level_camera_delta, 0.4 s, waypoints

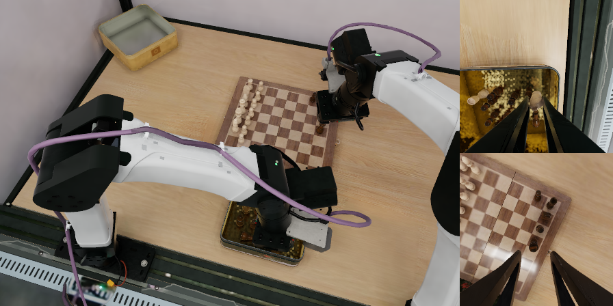R 233 628 489, -4 94 34, 99 0 13, 41. L 101 665 209, 21 98 -8, -28 -2 -96, 17. Camera 725, 0 85 52, 100 0 0

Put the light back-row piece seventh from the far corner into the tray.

R497527501497500499501 L507513501500498496483
